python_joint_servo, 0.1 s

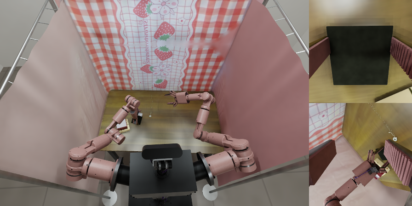R joints -53 108 130 -93 27 102 49, 542 -92 209, 36 72 -59, -65 -26 -71, 64. L joints -137 -112 105 -55 -11 96 65, 470 153 4, -3 -13 -99, -96 28 0, 74. Camera -191 27 1330, 53 -1 -85, -5 -100 -1
right.servo_j([-0.933, 1.890, 2.264, -1.619, 0.463, 1.779, 0.850])
right.gripper.move(0.064)
left.servo_j([-2.392, -1.946, 1.827, -0.955, -0.193, 1.674, 1.140])
left.gripper.move(0.074)

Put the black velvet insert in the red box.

right.servo_j([-0.935, 1.895, 2.258, -1.622, 0.460, 1.775, 0.849])
right.gripper.move(0.065)
left.servo_j([-2.392, -1.946, 1.827, -0.956, -0.193, 1.674, 1.138])
left.gripper.move(0.068)
